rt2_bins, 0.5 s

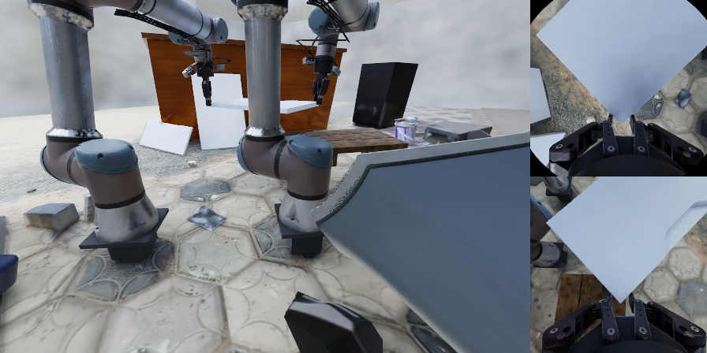R 450 -398 395, -5 10 -99, 100 3 -5, 37. L 578 92 383, 3 -1 -100, -100 -4 -3, 37. Camera -532 -89 479, 91 -7 -40, -8 -100 0

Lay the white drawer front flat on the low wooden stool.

0 125 125 131 128 128 127 201 127 124 131 128 128 127 199
